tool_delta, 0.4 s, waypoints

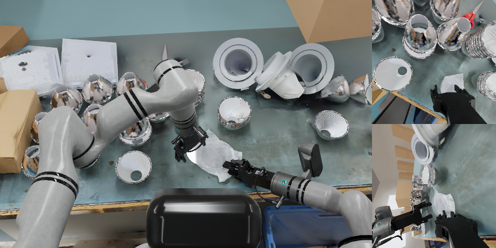R 115 855 418, -73 46 50, 37 89 -27, 20. L 17 829 460, 13 99 10, 76 -16 63, 63. Camera 879, 0 84 55, 100 0 0

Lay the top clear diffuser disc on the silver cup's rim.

R500500500500500500499 L501498511500500500501
